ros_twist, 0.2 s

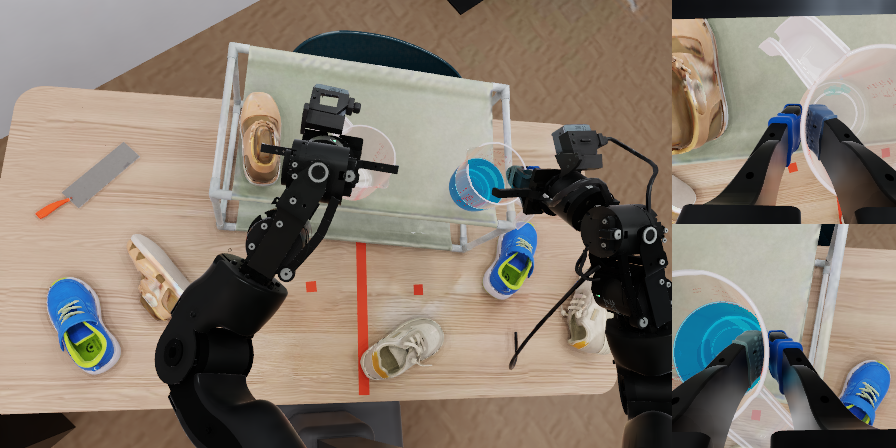R 397 -168 286, 62 15 -77, 11 -99 -11, 5. L 417 102 285, 48 -17 -86, -17 -98 9, 5. Camera 155 199 864, 27 -17 -95, -2 -99 17

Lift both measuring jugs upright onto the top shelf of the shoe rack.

right_twist: {linear: {x: 0.095, y: -0.015, z: -0.012}, angular: {x: -0.02, y: -0.01, z: -0.14}}
right_gripper: {position: 0.000}
left_twist: {linear: {x: 0.110, y: -0.064, z: -0.017}, angular: {x: -0.03, y: -0.02, z: 0.14}}
left_gripper: {position: 0.000}
